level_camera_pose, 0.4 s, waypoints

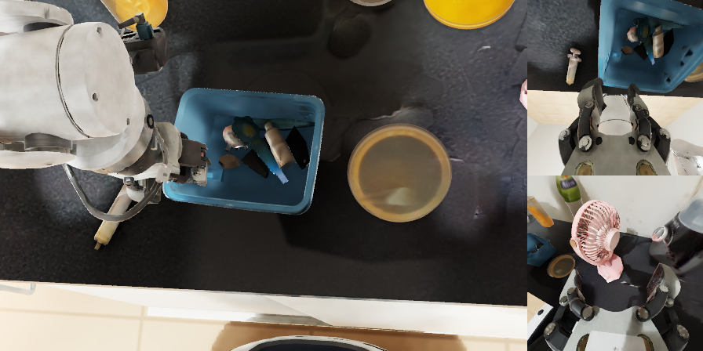R 254 534 182, -30 28 91, 95 4 30, 120. L -234 599 190, 1 100 4, 100 -1 3, 39. Camera 699, -22 93 29, 97 23 0
R564634295470528591595504530120 L442650297501600504600499503039

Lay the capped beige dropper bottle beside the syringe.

L458649303497600508595500531042
